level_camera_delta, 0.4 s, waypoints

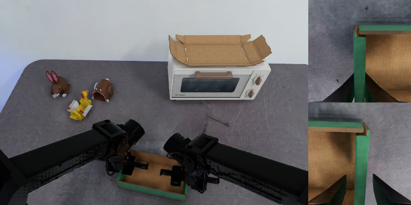R 107 704 213, -1 100 -1, 99 1 -17, 33. L -99 701 260, 1 100 3, 98 0 -20, 8. Camera 739, 1 79 62, 100 -1 0

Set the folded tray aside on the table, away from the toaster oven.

R500496502502503499501 L500500494497499500492
